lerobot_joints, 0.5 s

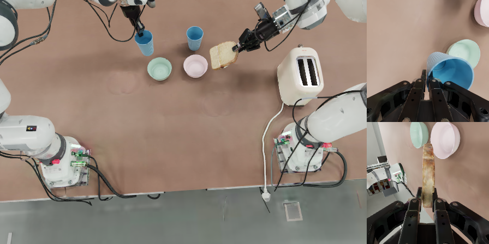R joints 29 -6 -18 -148 65 116 -40, 348 -258 214, -23 79 -56, 3 -57 -82, 15. L joints -4 29 -35 -104 9 125 20, 504 159 157, -15 -9 -98, -84 -51 17, 3. Camera -220 -9 1079, 29 -1 -96, -6 -100 -1
{"right_j1.pos": 28.9, "right_j2.pos": -6.4, "right_j3.pos": -17.6, "right_j4.pos": -148.5, "right_j5.pos": 64.6, "right_j6.pos": 115.9, "right_j7.pos": -40.0, "right_grip.pos": 18, "left_j1.pos": -3.6, "left_j2.pos": 29.0, "left_j3.pos": -34.8, "left_j4.pos": -104.0, "left_j5.pos": 8.7, "left_j6.pos": 125.2, "left_j7.pos": 19.9, "left_grip.pos": 4}

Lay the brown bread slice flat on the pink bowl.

{"right_j1.pos": 29.7, "right_j2.pos": 15.5, "right_j3.pos": -16.1, "right_j4.pos": -137.6, "right_j5.pos": 82.6, "right_j6.pos": 104.8, "right_j7.pos": -60.0, "right_grip.pos": 18, "left_j1.pos": -12.7, "left_j2.pos": 43.3, "left_j3.pos": -30.2, "left_j4.pos": -84.5, "left_j5.pos": 14.0, "left_j6.pos": 120.3, "left_j7.pos": 17.2, "left_grip.pos": 0}
